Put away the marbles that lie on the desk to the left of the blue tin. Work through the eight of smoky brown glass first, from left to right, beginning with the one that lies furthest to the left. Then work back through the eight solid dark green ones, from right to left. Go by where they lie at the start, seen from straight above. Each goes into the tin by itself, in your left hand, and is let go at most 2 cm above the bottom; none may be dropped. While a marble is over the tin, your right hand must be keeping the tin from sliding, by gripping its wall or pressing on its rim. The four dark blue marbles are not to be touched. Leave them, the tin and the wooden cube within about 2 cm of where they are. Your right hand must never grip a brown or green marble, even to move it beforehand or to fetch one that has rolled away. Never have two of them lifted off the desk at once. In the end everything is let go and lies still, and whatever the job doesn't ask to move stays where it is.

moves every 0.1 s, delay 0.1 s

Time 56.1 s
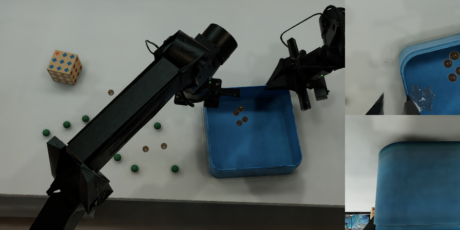C566 R545707358434575495506499400003 L506701348511598518598492482021

L467504508495501502500
L466504508495501503500
L467503509495502503500
L466503508495502502500
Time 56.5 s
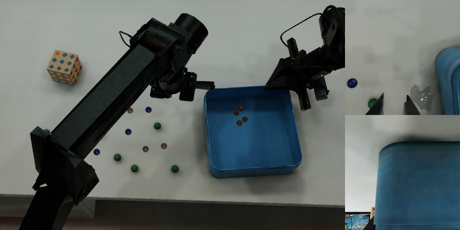C566 R545707358434575495506499400003 L493703352507599512598495483021

L466505508495502502500
L466507508495502503500
L467505508495502503500
L467507507495502503500
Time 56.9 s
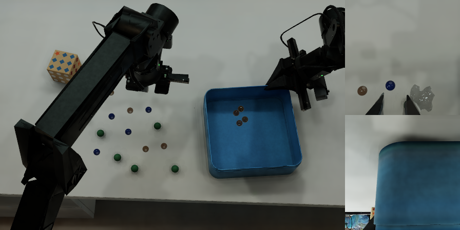C566 R545707358434575495506499400003 L480704355504600507599497483021

L466509507495501503500
L467508508496501502500
L470508507496501502500
L479506505497502501500
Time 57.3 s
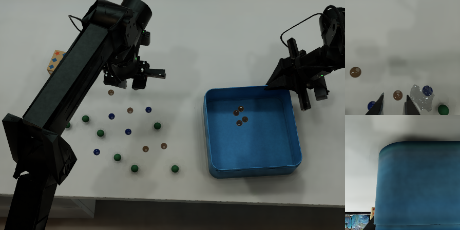C566 R545707358434575495506499400003 L467707359501600502599500484021

L484506503498502501500
L487506502
L487506503
L489502504
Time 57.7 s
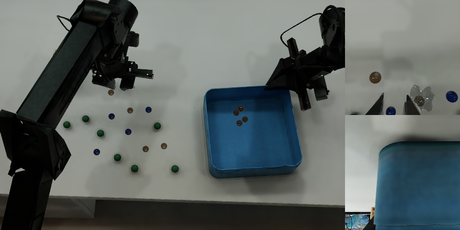C566 R545707358434575495506499400003 L461711360499600498598500483021

L491499504500501499500
L492499503
L494500502
L494503501
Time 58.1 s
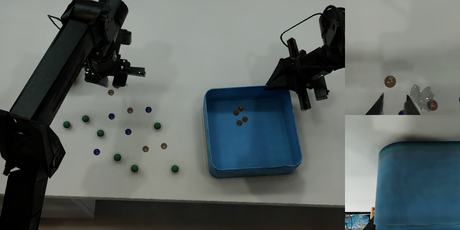C566 R545707358434575495506499400003 L457711361500600499599500483021

L494503501
L497503500
hold
hold
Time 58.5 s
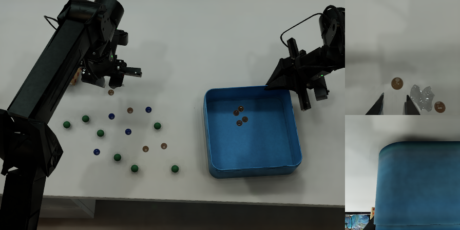C566 R545707358434575495506499400003 L455712362499600498598500483021

hold
hold
hold
hold
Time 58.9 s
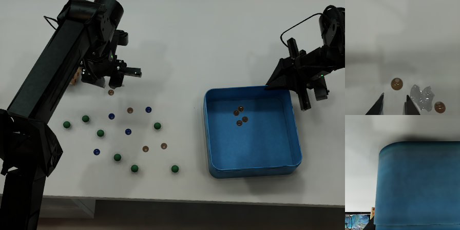C566 R545707358434575495506499400003 L455712362500600498598500482021

hold
L500505500500500501512
L500509500500500501512
L500510500500500500507
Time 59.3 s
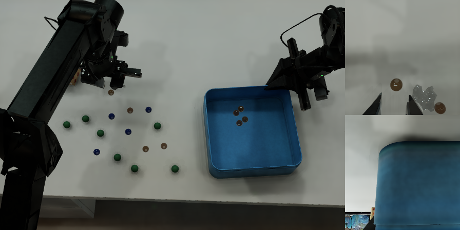C566 R545707358434575495506499400003 L456713361500600497598500482028

L500508501
L501506502
L501505502
L500505502
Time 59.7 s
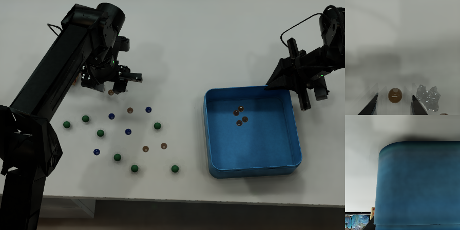C566 R545707358434575495506499400003 L456717361500600497598500482032

L500504501
hold
L501498502
L500498502
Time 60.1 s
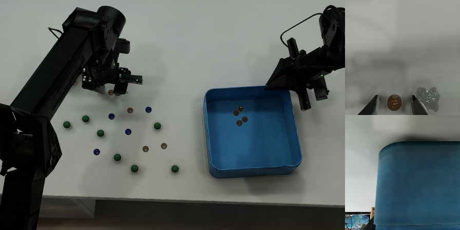C566 R545707358434575495506499400003 L456719361500600497598500482032

L500498501
hold
hold
L500498501
L500498501
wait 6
L500500500500500501469
L500500500500500501468
